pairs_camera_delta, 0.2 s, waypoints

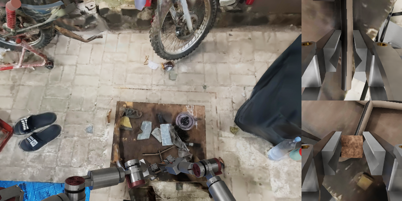R 68 345 1401, -38 15 91, 79 -46 41, 26. L 16 396 1399, 27 36 89, 37 81 -45, 15. Camera 1450, 0 -44 -90

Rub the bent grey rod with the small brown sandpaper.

R: position x=+0 y=+0 z=+4 rotation rx=+0.1 ry=-0.1 rz=-0.2 grip=-4 | L: position x=+0 y=+0 z=+0 rotation rx=+0.0 ry=+0.0 rz=-0.1 grip=-15
